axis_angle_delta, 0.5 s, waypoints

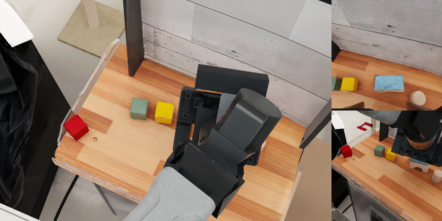R 393 -50 76, 68 20 -70, 27 -96 -1, 74. Camera 136 -82 780, 34 16 -93, 42 -91 0

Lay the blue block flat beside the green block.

position: 0.9 -0.5 0.6; rotation: 0.06 -0.56 0.82 1.8; gripper: 7.4
